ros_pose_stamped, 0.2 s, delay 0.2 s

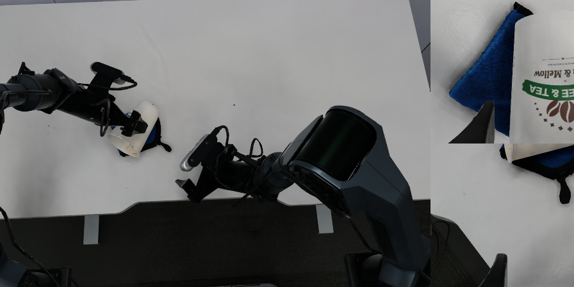R 230 24 102, 31 60 -73, 78 -60 -16, 79. L 352 176 101, 8 -38 -92, -49 -82 29, 97. Camera 15 -14 942, 31 -2 -95, -5 -100 0
right_pose: {position: {x: 0.2302, y: 0.0243, z: 0.1018}, orientation: {x: -0.848, y: -0.385, z: -0.285, w: 0.226}}
right_gripper: {position: 0.0792}
left_pose: {position: {x: 0.3520, y: 0.1761, z: 0.1015}, orientation: {x: 0.950, y: -0.244, z: 0.088, w: 0.176}}
left_gripper: {position: 0.0974}

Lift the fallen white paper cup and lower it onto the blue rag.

right_pose: {position: {x: 0.2449, y: 0.0292, z: 0.1255}, orientation: {x: -0.842, y: -0.361, z: -0.319, w: 0.244}}
right_gripper: {position: 0.0800}
left_pose: {position: {x: 0.3373, y: 0.1858, z: 0.1587}, orientation: {x: 0.950, y: -0.246, z: 0.122, w: 0.150}}
left_gripper: {position: 0.0996}
